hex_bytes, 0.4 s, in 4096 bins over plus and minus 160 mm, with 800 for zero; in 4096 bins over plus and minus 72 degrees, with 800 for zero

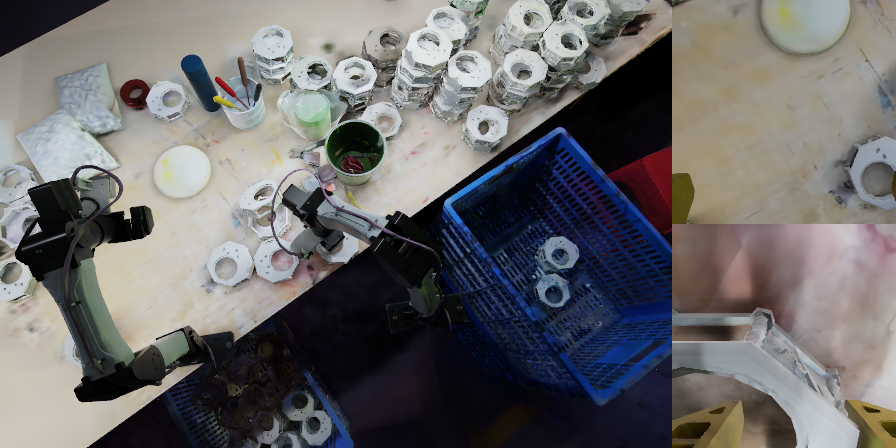R -34 1106 291, 4 100 -2, -71 4 70, 48. L -463 831 254, -8 89 46, 99 1 15, 94. Camera 1133, 0 96 28, 100 0 0

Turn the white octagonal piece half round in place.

8007FD7FB8017FF7FF8DB800800800800800800000
